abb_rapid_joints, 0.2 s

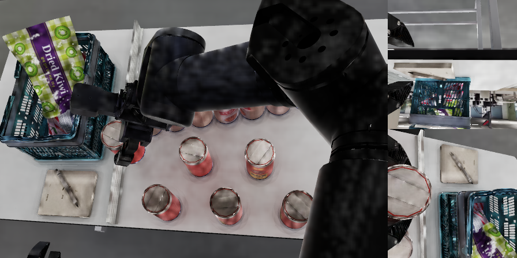R joints 88 -162 -59 -90 -75 24 11, 414 83 154, 2 53 -85, 100 -5 0, 64. L joints 43 35 -29 -94 126 -24 -44, 183 289 32, 95 -4 -31, 31 -2 95, 54. Camera 145 -206 866, 38 16 -91, 3 -99 -16
T_ROB_R: MoveAbsJ [87.8,-162.5,-58.5,-90.3,-74.7,24.3,11.4], vmax, fine, tool0;
T_ROB_R: g_MoveTo 64.4;
T_ROB_L: MoveAbsJ [42.8,35.1,-28.7,-93.8,125.6,-24.0,-44.3], vmax, fine, tool0;
T_ROB_L: g_MoveTo 54.0;

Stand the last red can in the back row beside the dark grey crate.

T_ROB_R: MoveAbsJ [92.1,-164.3,-57.0,-86.1,-72.5,21.9,11.2], vmax, fine, tool0;
T_ROB_R: g_MoveTo 47.7;
T_ROB_L: g_MoveTo 54.8;
